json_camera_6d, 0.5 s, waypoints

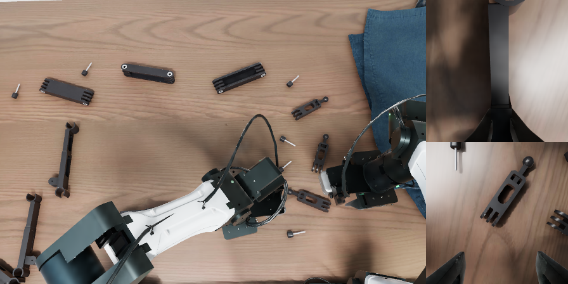R 269 97 822, -31 38 87, -20 -92 33, 52. L 55 157 871, 15 30 94, 22 92 -32, 11. Camera 907, -2 -34 -94
{"right": {"position": [0.269, 0.097, 0.822], "rotation": [-0.928, 0.072, -0.366, -0.201, -0.923, 0.327], "gripper": 0.052}, "left": {"position": [0.055, 0.157, 0.871], "rotation": [0.964, -0.257, -0.068, 0.223, 0.919, -0.324], "gripper": 0.011}}

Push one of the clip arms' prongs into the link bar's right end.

{"right": {"position": [0.269, 0.097, 0.822], "rotation": [-0.927, 0.075, -0.366, -0.203, -0.923, 0.326], "gripper": 0.052}, "left": {"position": [0.065, 0.161, 0.882], "rotation": [0.961, -0.253, -0.110, 0.204, 0.921, -0.332], "gripper": 0.000}}
